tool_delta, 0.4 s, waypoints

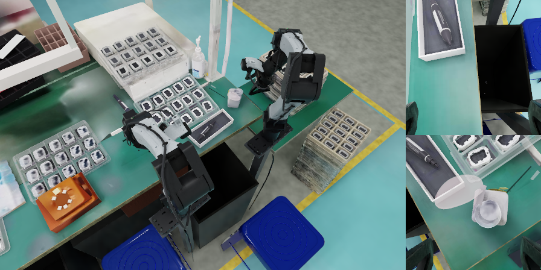R 192 768 739, -57 82 -4, -9 -1 100, 79. L -83 793 464, 52 79 32, 53 0 -85, 98. Camera 912, 0 84 54, 100 0 0

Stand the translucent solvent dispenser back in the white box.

R470516514491521515501 L500500500500500500501
